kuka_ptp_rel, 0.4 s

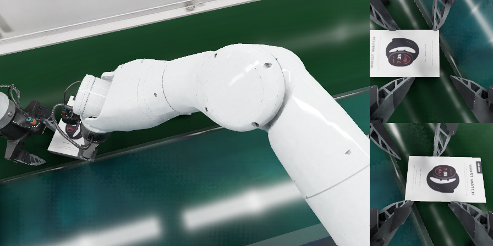R joints -174 104 131 -61 124 30 2, 453 169 19, 17 31 -94, 88 -48 0, 79. L joints 173 56 -125 -53 -39 -30 -58, 473 289 16, -14 -24 -96, -88 48 0, 79. Camera 96 28 787, 40 -11 -91, -27 -96 0

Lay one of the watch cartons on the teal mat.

R: PTP_REL {A1 0.36, A2 2.69, A3 -1.13, A4 4.14, A5 0.75, A6 2.09, A7 3.09}
L: PTP_REL {A1 -3.64, A2 1.94, A3 5.24, A4 -4.19, A5 -3.09, A6 1.59, A7 2.75}
